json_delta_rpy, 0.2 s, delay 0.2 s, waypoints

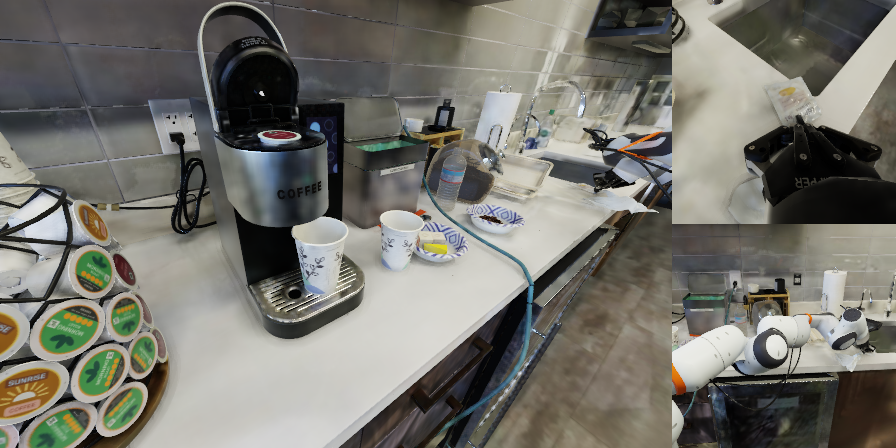R 579 -747 18, 44 -46 -77, -74 -68 -1, 0. Camera 333 618 379, 72 -49 -50, -55 -84 3

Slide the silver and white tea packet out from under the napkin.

{"arm": {"position": {"x": -37.3, "y": -5.6, "z": 3.7}, "rotation": {"roll": 4.0, "pitch": 4.4, "yaw": -3.3}}}
